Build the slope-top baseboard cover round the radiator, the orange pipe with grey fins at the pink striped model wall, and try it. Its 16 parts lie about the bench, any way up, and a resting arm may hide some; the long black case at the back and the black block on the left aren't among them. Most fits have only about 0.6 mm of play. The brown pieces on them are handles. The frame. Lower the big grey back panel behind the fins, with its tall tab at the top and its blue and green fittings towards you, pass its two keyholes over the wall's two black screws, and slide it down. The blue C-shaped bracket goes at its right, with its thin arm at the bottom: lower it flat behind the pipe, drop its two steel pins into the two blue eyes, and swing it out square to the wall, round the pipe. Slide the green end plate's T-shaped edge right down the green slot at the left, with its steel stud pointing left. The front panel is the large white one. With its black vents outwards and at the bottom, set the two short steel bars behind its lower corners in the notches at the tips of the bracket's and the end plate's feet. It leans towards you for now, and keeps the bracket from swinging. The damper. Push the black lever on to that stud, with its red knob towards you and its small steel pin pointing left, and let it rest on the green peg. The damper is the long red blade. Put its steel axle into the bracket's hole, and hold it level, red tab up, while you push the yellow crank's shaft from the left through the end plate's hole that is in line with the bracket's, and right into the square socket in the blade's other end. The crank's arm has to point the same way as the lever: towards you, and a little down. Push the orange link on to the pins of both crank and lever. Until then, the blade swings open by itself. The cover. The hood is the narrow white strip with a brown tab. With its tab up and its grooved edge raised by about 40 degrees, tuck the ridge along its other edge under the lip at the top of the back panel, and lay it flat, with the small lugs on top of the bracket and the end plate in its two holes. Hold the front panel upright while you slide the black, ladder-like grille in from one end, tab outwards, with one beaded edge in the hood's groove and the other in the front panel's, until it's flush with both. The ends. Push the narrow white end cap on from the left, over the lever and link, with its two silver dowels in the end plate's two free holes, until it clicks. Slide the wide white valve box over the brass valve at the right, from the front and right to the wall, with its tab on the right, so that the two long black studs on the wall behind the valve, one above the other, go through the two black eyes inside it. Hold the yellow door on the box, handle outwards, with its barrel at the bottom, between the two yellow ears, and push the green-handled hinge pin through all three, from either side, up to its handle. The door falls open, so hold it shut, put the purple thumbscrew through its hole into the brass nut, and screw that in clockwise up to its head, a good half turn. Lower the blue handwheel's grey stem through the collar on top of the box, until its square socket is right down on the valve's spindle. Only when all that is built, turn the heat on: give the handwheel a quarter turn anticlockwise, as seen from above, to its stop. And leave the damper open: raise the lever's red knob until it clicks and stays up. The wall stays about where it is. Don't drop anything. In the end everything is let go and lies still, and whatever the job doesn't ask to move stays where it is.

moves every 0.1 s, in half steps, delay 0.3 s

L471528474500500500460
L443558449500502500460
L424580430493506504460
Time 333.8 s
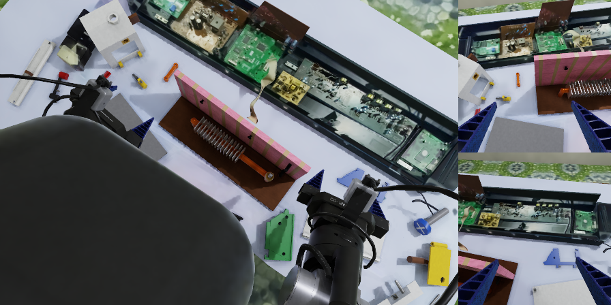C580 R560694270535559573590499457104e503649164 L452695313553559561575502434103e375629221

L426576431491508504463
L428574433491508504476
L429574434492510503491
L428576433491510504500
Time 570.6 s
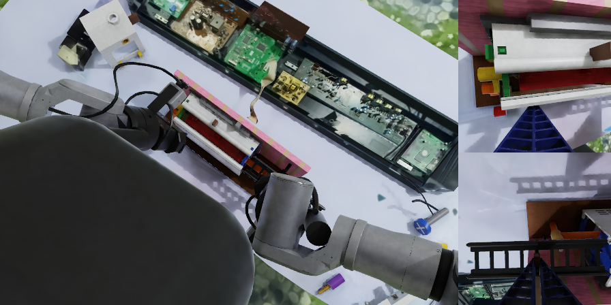C580 R530715267511598516421499561008e570614225 L475726302546587518573475436000e387633304

hold
R499500503
R498500504501500497493
R498500504
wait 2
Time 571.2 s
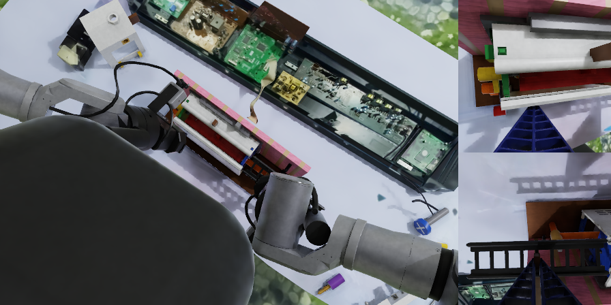C580 R529715267512598516421500561008e570615225 L475726302546587518573475436000e387633304

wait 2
R501502502
R499502503
R498502504
R496500505
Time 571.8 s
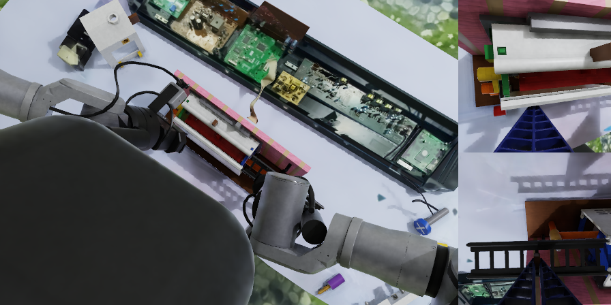C580 R529715268512598516421500561008e570615226 L475726302546587518573475436000e387633304

R496500505
R494500506
R494500506
R500500500
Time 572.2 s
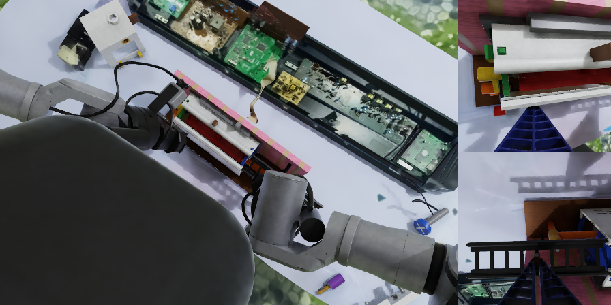C580 R529715268512598516421500561008e569616227 L475726302546587518573475436000e387633304

R500500500
hold
hold
hold
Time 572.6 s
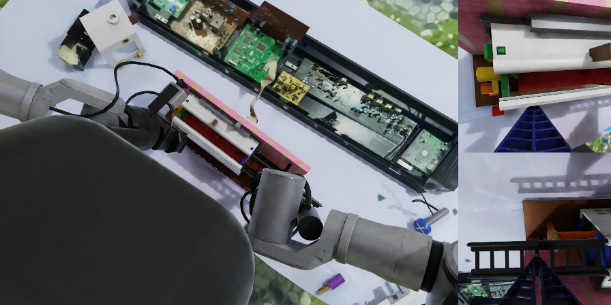C580 R528715269512598516421500561007e569616228 L475726302546587518573475436000e387633304

R497500499
R496498501
R494498502
R492500503
R493500504
R492500505
R500500500
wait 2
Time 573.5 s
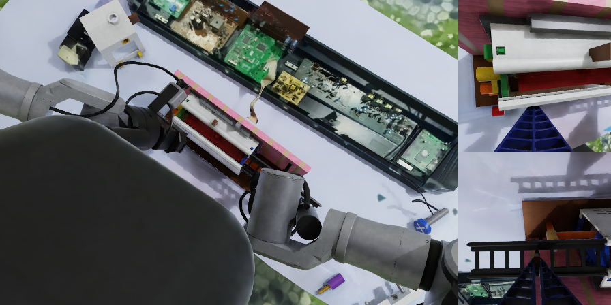C580 R528716269513598515421501561008e569616228 L475726302546587518573475436000e387633304

hold
hold
R500500500
R498500501
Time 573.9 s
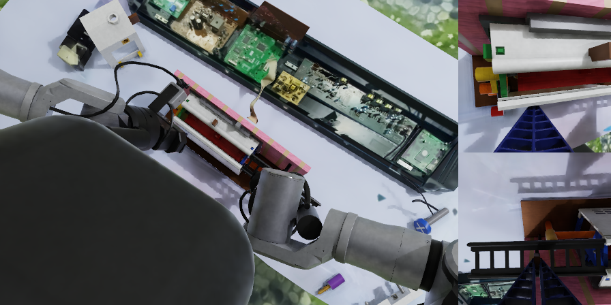C580 R528715269512598516421500561008e568616228 L476726302546587518573475436000e387633304

R497500502
R495500503
R495500503
R495500503
R495500503
R494500506e492496517
R491500508e491496520
R491500508
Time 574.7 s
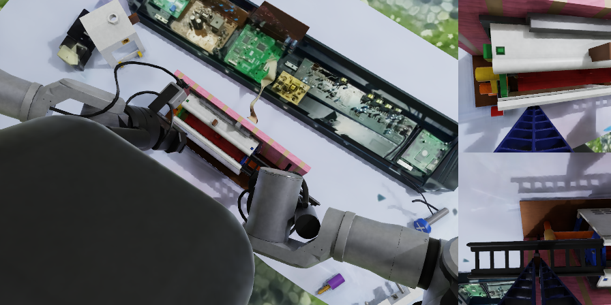C580 R527715270512598516421500561008e568616229 L476726302546587518573475436000e387633304

R491500508
R493500507
R491500508
R491500508
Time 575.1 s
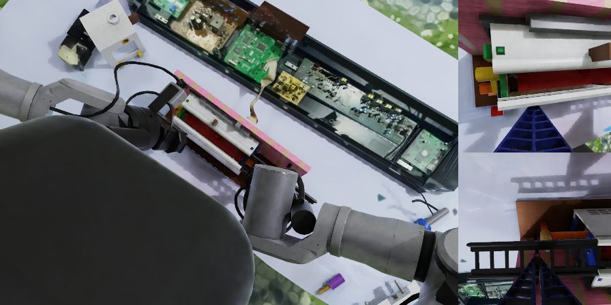C580 R525715271512598516421500561008e567616231 L475726302546587518573475436000e387633304

R491500508
R491500508
R493500504e491496515
Re494494513
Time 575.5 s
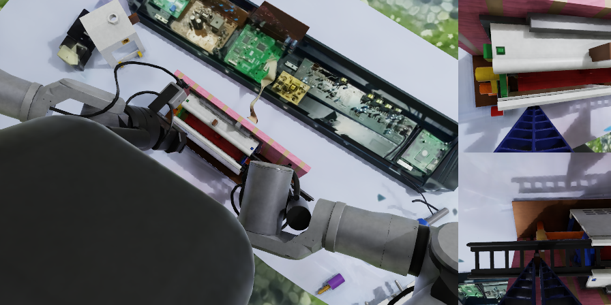C580 R523715272512598516421500561008e566616233 L475726302546587518573475436000e387633304

hold
hold
hold
R498500501499502498514 L488478496
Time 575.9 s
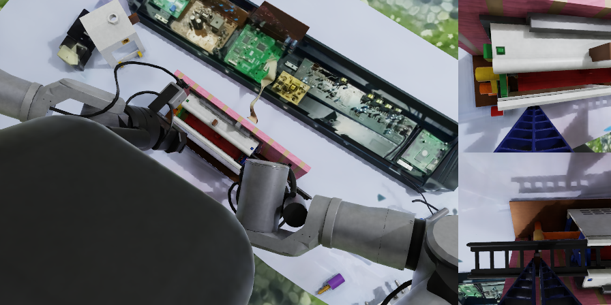C580 R523715273512598516421500561008e565616235 L475726302546587518573475436000e387632304

R498500504499500498506 L477458491
R493500507 L468458499499498498500
R489500512 L464468507498496497500
R479500519 L464484526499492496500
R468498528 L469496537500492493500
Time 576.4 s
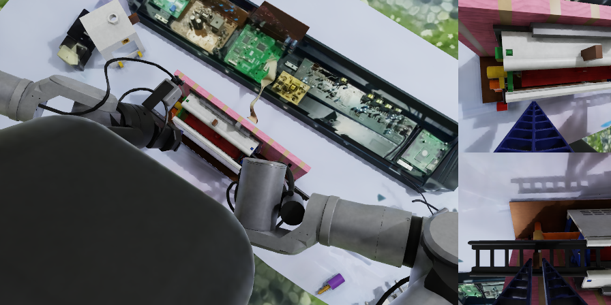C580 R522716273513598515421501561014e563616236 L472719303547586519573475436000e383628305

R456496536 L465504545501492494500
R445494543504498507500 L461506547501490494500
R435492550507498510500e467494541 L465506545501490494500e472484482
R430492553508496512495e465490542 L464506547501490494500
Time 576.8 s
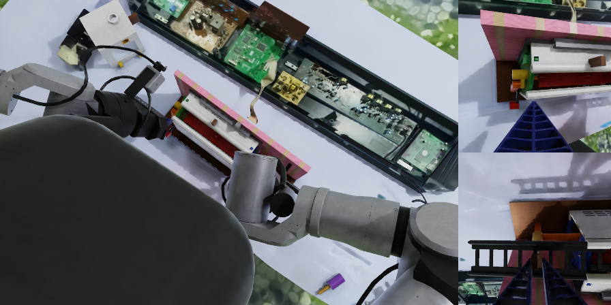C580 R521716274517598511422507563017e560617240 L466716311550583523574472439000e376621304

R456496536 L464506547501490494500
R474502526 L462506548501490494500
R470498527 L463506546500490493500
R470498527 L461506547501490494500
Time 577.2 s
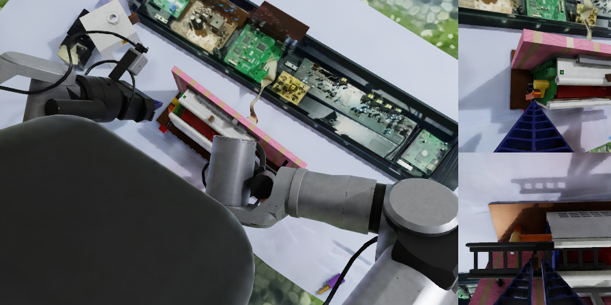C580 R510716282512598514421501562013e553617246 L460716322554580528576469443000e372617302

R470498527e466488532 L474506526501494497500
R470498527e464484533 L489506505
R471498529 L494506494
R470500527 L496504493
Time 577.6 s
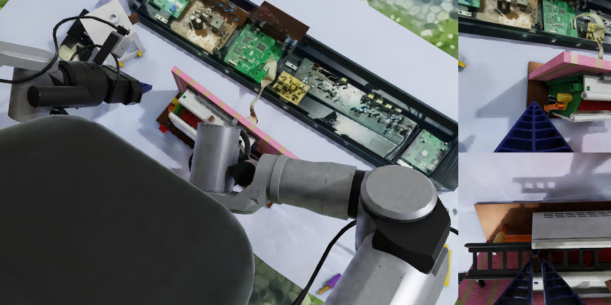C580 R503716287512598514421500562013e547618251 L455716331556577532577466446000e369615301

R471500526 L497504495
R478498521 L497504495
R480498518 L497504495
R489498512e484488513 L497504495
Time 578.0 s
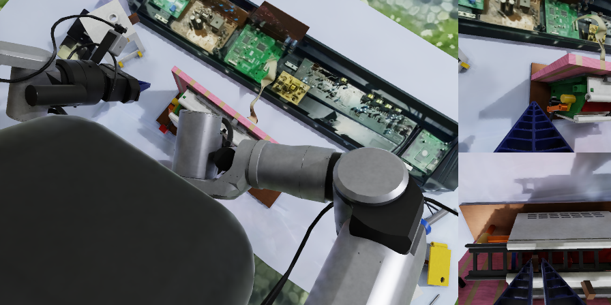C580 R497716292512598515421501561013e541617256 L455716331556576532577466446000e369615300

R491498508e487486513 L497504495
R494500509 L497504495
R491500508498500501500 L497504495
R491500508 L497504495
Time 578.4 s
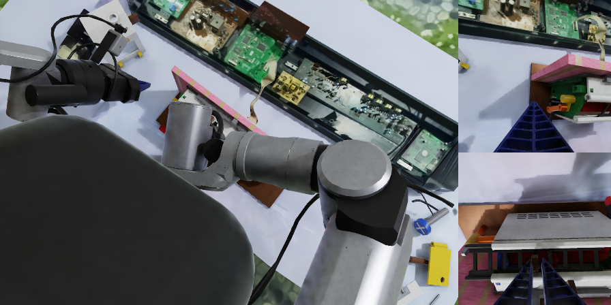C580 R494715295512598515421501562013e537616258 L455716331556576532577466446000e369615300

R489498509 L498502497
R488498508
R489498509
R493498507
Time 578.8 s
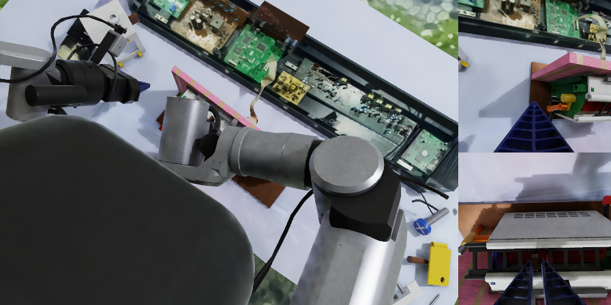C580 R493716296512598514421501562013e535616259 L454716330556577531577466447000e369615300

R497500502
hold
hold
R495500503
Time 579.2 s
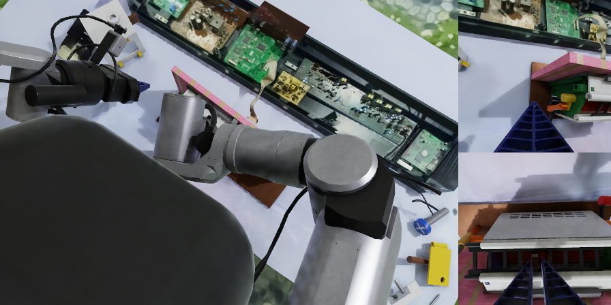C580 R492716297512598514421501562013e534616259 L454716330556577531577466447000e369615300

R490500507
R488498508
R488498508
R491498508
R491498508
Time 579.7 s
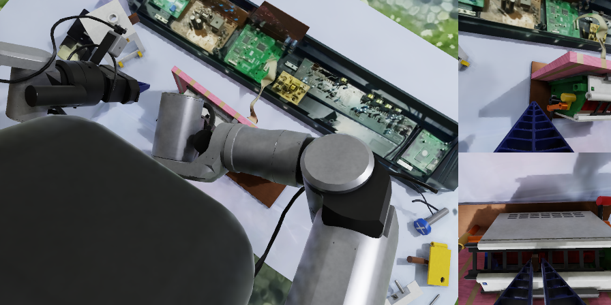C580 R490716298512598514421501562013e532616260 L454716330556577531577465447000e369615300

R489498509
R489500509
R491500508
R491498508
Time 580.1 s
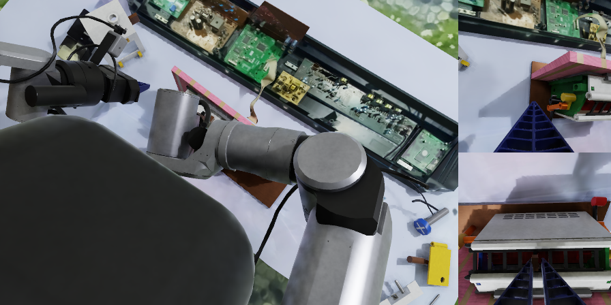C580 R488716299512598514421501562013e530616260 L454716330556577531577465447000e369615300

R494498506e492490505
R498498504e496490505
hold
hold
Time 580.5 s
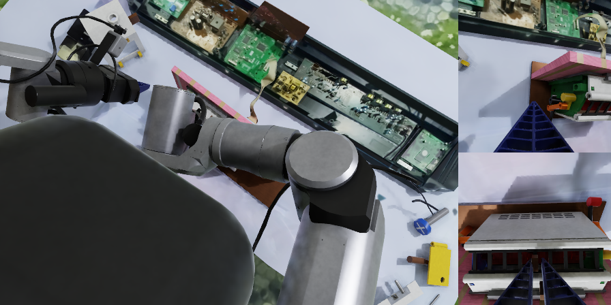C580 R487716300511598514421500562013e529616261 L454716330556577531577465447000e369615300

hold
R497472495
R496446491
R518446472496494501500
R542462451491490501500
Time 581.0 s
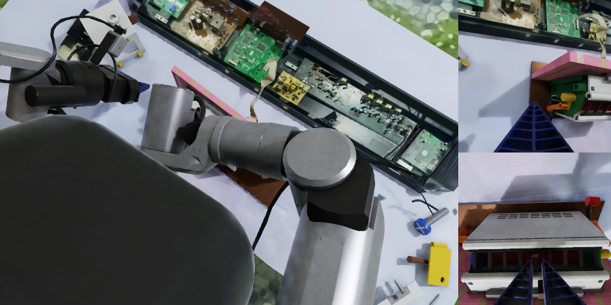C580 R487714300512598514422501562013e530614261 L454716330556577531577465447000e369615300

R568490432487486502500e572458482
R579508420482480502500e579464470
R594516413479478501500
R587520410479480501500
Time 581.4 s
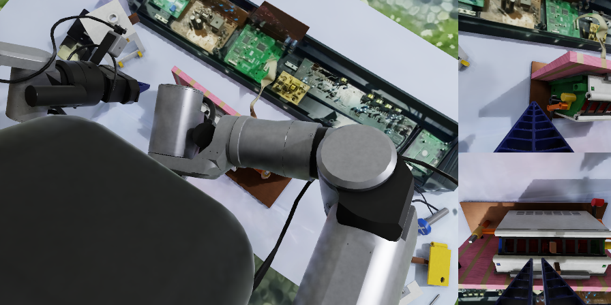C580 R494706291510599509418503557013e540608259 L454716330556577531577465447000e369615300

R586522408478480503500
R583520408478480503500
R587520410477480501500e566514429
R583522408475478502500e560524423
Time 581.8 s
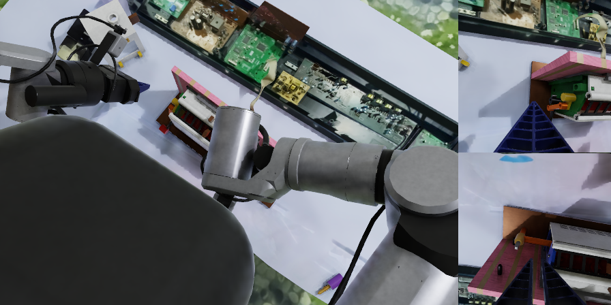C580 R513710274509599495409510541013e556603250 L454716330556577531577465447000e369615300

R581524409475480502500
R581524409475478502500
R583526408473476503500e532516436
R586526408472476501500e528526434
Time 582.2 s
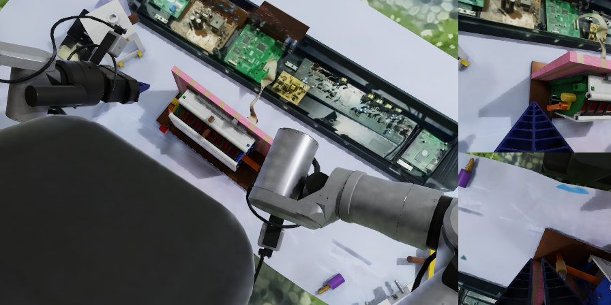C580 R532714256510597480404515523013e567605237 L454716330556577531577465447000e369615300

R580530407469476501500
R579530408468472502500
R580532403465468501500e503534467
R577534402462468501500e496548469
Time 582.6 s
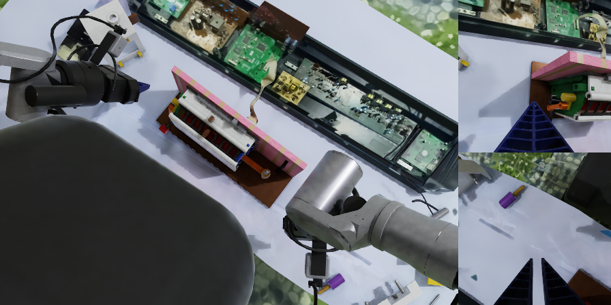C580 R549720237515592463401515499013e572608226 L454716330556577531577465447000e369615300

R567540401458464501500
R562544405456456502500
R553554406462466501500
R547564410473476499500e468578466
